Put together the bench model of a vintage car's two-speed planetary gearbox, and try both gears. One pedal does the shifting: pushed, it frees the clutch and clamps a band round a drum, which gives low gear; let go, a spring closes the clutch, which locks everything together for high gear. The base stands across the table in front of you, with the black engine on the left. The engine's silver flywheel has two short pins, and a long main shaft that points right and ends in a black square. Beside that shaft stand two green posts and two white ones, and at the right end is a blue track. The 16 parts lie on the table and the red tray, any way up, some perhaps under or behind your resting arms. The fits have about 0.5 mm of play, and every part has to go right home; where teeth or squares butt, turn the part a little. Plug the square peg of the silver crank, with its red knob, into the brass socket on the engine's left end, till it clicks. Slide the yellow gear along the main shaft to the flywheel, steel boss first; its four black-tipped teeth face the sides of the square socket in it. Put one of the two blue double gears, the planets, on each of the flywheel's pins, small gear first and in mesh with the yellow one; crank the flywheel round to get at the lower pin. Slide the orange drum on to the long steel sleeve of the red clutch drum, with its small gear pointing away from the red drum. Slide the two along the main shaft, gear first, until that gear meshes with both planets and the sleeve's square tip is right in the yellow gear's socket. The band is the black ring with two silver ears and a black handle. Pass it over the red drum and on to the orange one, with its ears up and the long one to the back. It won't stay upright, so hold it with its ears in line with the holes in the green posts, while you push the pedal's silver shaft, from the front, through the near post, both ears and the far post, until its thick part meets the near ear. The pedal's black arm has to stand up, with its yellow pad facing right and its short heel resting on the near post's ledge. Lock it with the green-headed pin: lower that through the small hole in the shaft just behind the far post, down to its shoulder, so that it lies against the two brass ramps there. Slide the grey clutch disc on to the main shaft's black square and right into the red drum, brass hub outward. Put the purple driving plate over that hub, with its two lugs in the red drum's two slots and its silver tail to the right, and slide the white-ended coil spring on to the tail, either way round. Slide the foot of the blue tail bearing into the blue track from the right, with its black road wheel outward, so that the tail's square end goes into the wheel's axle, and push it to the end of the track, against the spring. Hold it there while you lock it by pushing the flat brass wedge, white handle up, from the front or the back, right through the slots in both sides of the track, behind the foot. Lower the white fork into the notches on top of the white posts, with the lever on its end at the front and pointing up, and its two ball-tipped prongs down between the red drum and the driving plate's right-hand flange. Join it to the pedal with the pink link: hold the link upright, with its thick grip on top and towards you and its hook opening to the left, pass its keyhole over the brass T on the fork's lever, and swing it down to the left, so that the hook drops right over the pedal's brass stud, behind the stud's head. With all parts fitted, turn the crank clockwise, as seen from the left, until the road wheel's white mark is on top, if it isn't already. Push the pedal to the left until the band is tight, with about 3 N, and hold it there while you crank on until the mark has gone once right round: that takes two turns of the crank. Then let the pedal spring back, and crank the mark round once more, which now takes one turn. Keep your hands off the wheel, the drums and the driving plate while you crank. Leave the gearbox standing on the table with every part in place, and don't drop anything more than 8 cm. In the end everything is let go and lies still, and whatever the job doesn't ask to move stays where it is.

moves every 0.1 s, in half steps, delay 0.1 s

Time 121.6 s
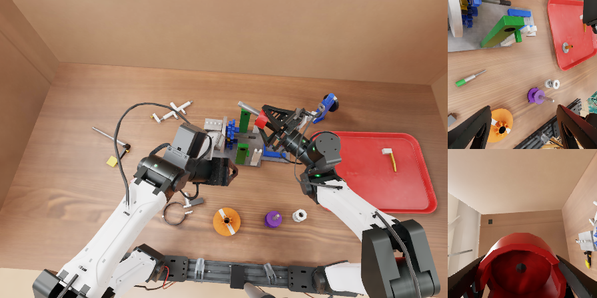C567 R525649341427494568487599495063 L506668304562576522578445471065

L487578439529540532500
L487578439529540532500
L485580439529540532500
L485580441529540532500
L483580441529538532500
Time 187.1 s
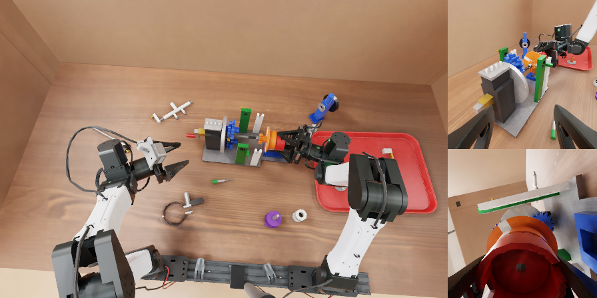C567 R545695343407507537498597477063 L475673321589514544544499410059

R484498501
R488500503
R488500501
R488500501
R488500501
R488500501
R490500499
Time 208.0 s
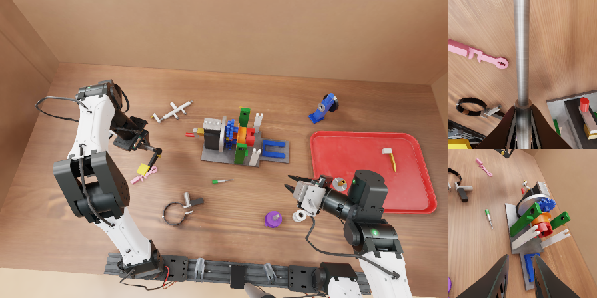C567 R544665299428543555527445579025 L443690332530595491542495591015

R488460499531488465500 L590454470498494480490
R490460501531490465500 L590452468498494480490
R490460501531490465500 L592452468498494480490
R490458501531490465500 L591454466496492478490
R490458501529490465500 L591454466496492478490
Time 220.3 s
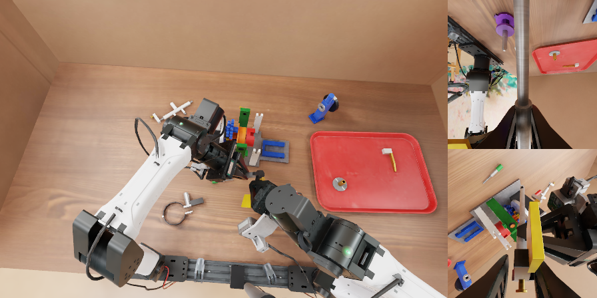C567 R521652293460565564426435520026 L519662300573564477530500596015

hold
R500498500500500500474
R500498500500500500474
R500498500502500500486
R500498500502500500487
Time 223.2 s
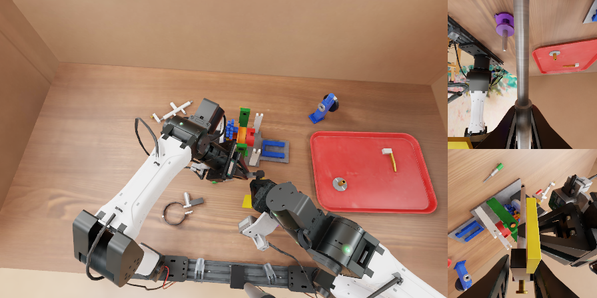C567 R521652293460566564426436520024 L519662300573564477530500596015

hold
hold
R500498500500500500476
R500498500500500500476
R500498500500500500486
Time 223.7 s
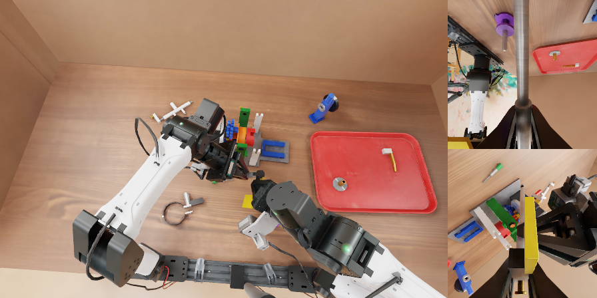C567 R521652294460566564426435520014 L519662300573564477530500596015

R500498500500500500486
R500498500500500500486
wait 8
R500498500502500500514
R500496500502500500509
R500496500500500500507
hold
R500496500
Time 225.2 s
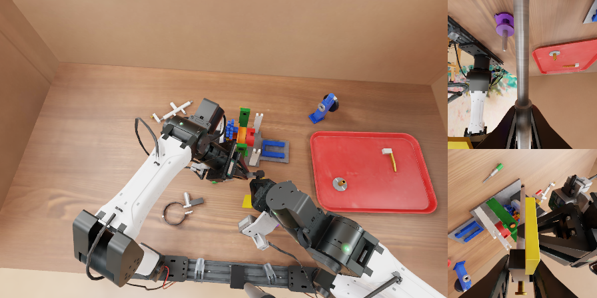C567 R521653294460566564426436520023 L519662300573564477530500596015

R500496500
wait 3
R502498498502500500500
R504496498504498500500
R506496496
R508496495506498499500
R506498496
R506502498
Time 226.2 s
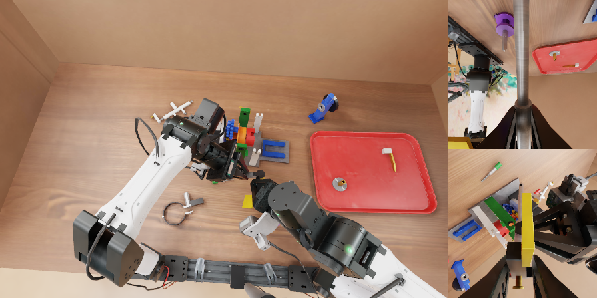C567 R521651293459565564426435518023 L519662300573564477530500596015

R504506500
R504506498
R504506500
R504508500
R504510500
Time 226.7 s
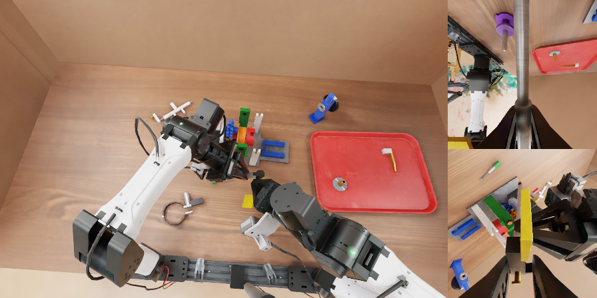C567 R522650293459564565426435518023 L519662300573564477530500596015

R504510500
R502508500
R500504500
hold
hold
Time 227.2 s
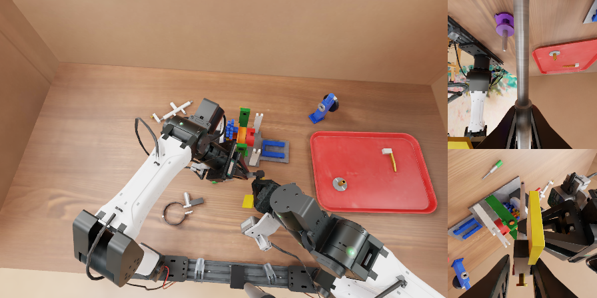C567 R522651293460564565426435518023 L519662300573564477530500596015

hold
R500500498500500500477
R500500498500500500477
R500502498500500500487
R500502498500500500487
R500502498498500500487
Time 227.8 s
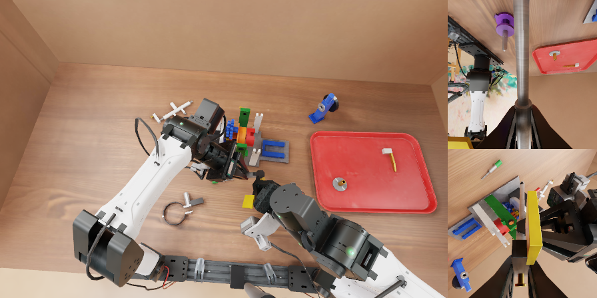C567 R522651293460564566426435518014 L519662300573564477530500595015

hold
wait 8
L500500500500500500518
L500500500500500500518
L500500500500500500513
R496494504
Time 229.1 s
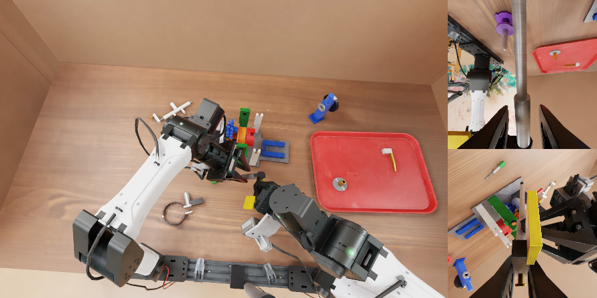C567 R523652293461565565425437518014 L519661300573564477530500595031

R496494504
R496494504
R496494502
R498494502
R498496502 L490496503
R498496502 L481490508
L467474513
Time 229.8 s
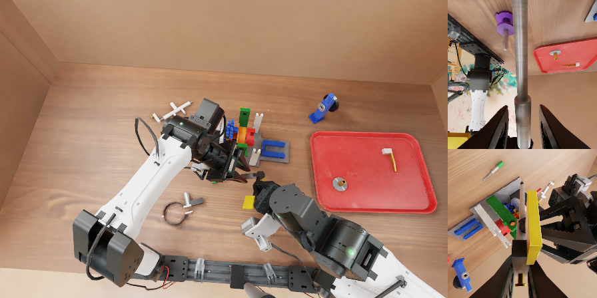C567 R522652293460565565425436518014 L518661300573564476530502595031

L458458524508500497500
L452450528510502495500
L450448528510504495500
L468466525512504495500
L488482519513506493500
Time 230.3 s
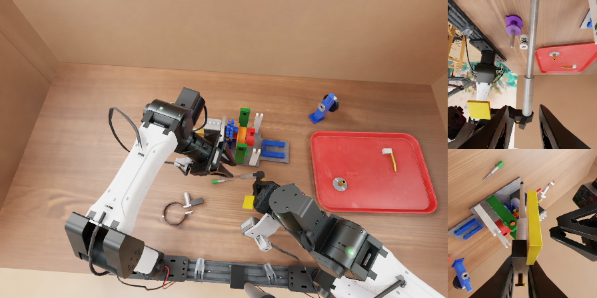C567 R522652293460565565425436518014 L508653302572565476527505596031

L499494508508506495500
L499496508504504498500
L499496508
L499496508
L499496506
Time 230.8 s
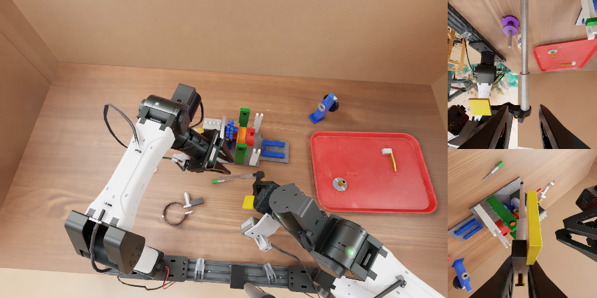C567 R522652293460565565425436518014 L508652303573565477530501595031

L500496504
hold
hold
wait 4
R508502501495506514490
R516506503490514527490
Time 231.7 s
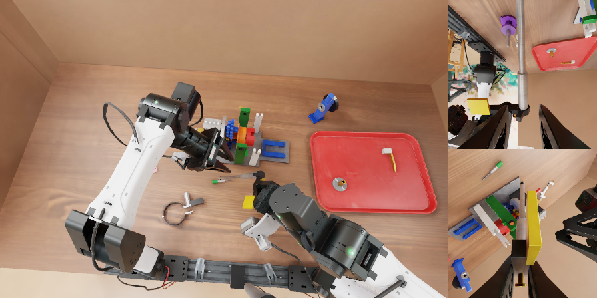C567 R522652293460564565426436518014 L508652304573564477530500595031

R526512500483520538490
R534528493477522538490
R529536492473520540490
R525538492473520540490
R525538490473520542490
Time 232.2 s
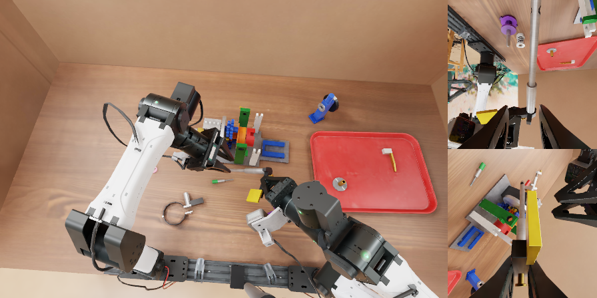C567 R527649295453557568449420532014 L508652304573564477530500595031

R523536490473520542490
R523536490471520543490
R523536492472520545490
R523538492472518545490
R521538490472518545490
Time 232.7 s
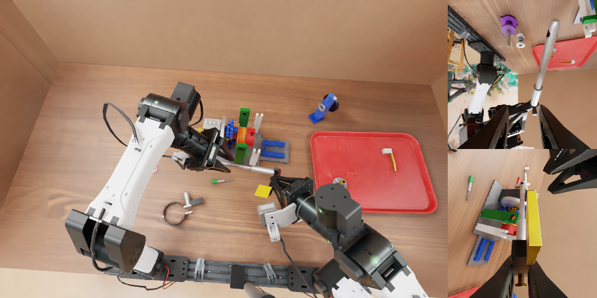C567 R533651296448550570480414547014 L508652304573564477530500595031

R519536488472518545490
R519536488470518547490
R519536490470518547490
R519538492470518547490
R517538493470518547490 L500516496510512503516
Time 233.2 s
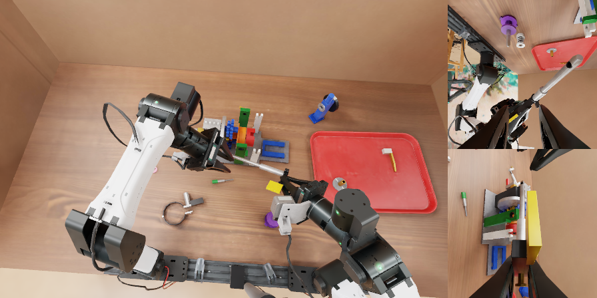C567 R538652297445542572513419557014 L508652304573564477530500595031

R517538493470518547490 L497530492521524508516
R519538492472518547490 L497544490527534512508
R519538492472518547490 L495554486531542515500
R519538492470518549490 L495558484532546517500
R517538493470518549490 L491562483532548517500
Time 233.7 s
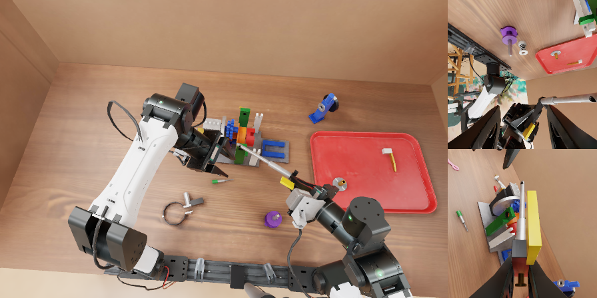C567 R544653297445533577545434560014 L507655303568570476543490590046

R520540494470518549490 L486564481530550518500
R520538494470518549490 L486564481528552520500
R520538496470518549490 L484560481528554518500
R520538494470518549490 L484560481526554518500
R520538496472518551490 L480558482526554518500
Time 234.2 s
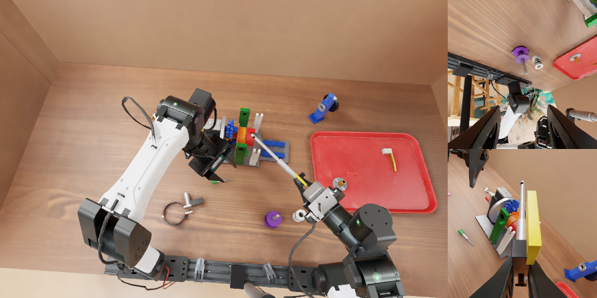C567 R549655298448526581570459559014 L507663302555579472567479571046

R520538496472518551490 L480558482524556518500
R520540496470518551490 L478556482522556518500
R522540498470520551490 L478554482521558516500
R514534497477512536490 L476552482519558516500
R506532496484506521490 L474550482517560517500
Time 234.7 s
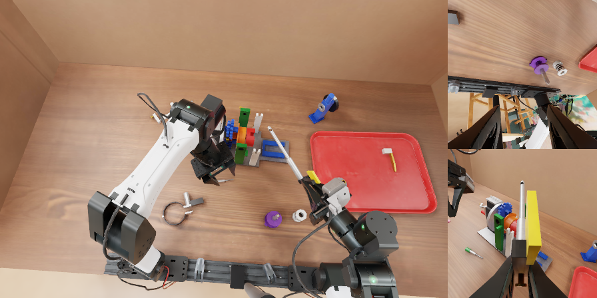C567 R554657298452521585585489551014 L505670300540587470586475544046

R498530496489502511490 L474550482517560517500
R498530496491500507490 L474548482515560517500
R500532498492500503490 L473546484515560517500
R500532498494500501490 L473544486513560517500
R498524496 L471544486511562517500
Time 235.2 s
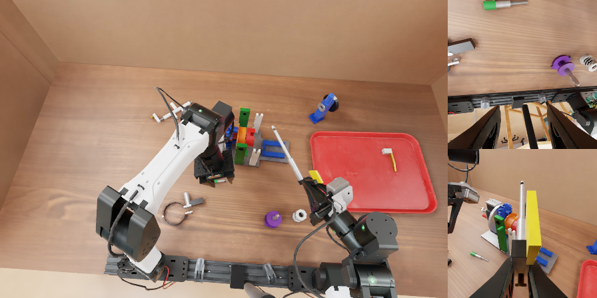C567 R555659298452521585587497549014 L503676298525592469597478511046

R500512498 L471542486509562517500
R500504500 L471540484509562517500
R500504500 L469538487507562517500
L469536489507562517500
L469536489505562518500
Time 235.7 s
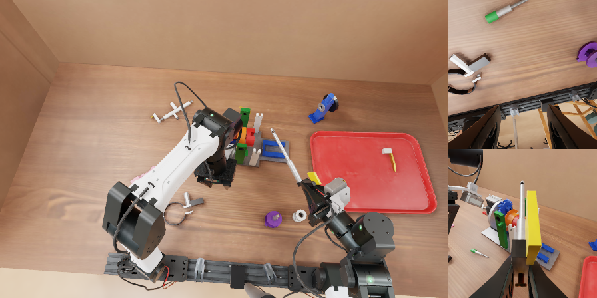C567 R555661298452522585587498550014 L500681297509595470596484477046

L469534489504564518500
L469532491504564518500
L469534493502564518500
L469534493500564518500
L469538493500564520500
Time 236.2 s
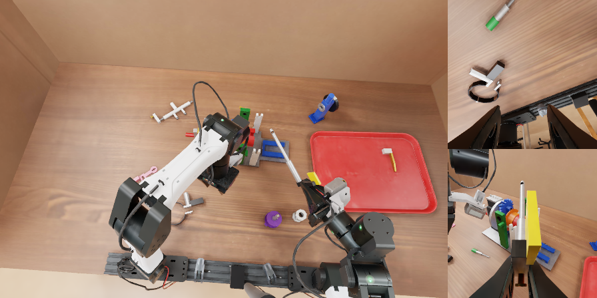C567 R555661298452522585587498550014 L497685297493596472583490445046

L467540495498564520500
L470546497498564518500
L470550499498564518500
L474552500499560516500
L474548500499556516500
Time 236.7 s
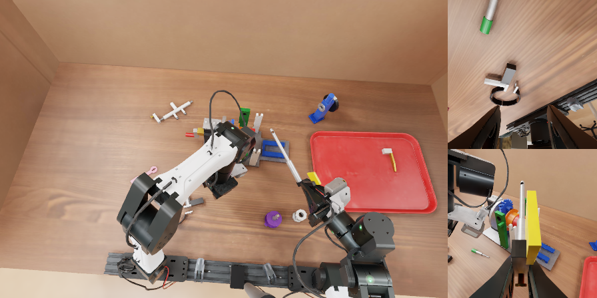C567 R555661298452522585587498550014 L494692296477594476560494420046

L476542500497548516500
L478536498497542514500
L480534498499534512500
L480530498499530512500
L482528496499528512500
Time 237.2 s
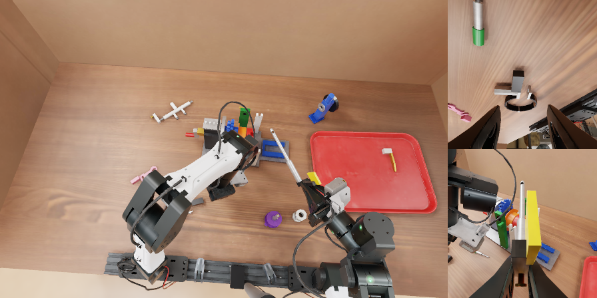C567 R555661298452522585587498550014 L491698296468593481541495409046

L484528495497528512500
L484528495497528512500
L484522495499522510500
L486516495501516510500
L488512495501512508500
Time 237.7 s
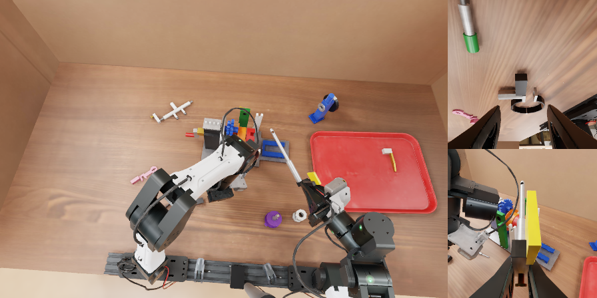C567 R555661298452522585587498550014 L490701296464592483532495405046

L490510497501510508500
L490510497501510508500
L490510497501510506500
L492510497501508506500
L494504497500506504500
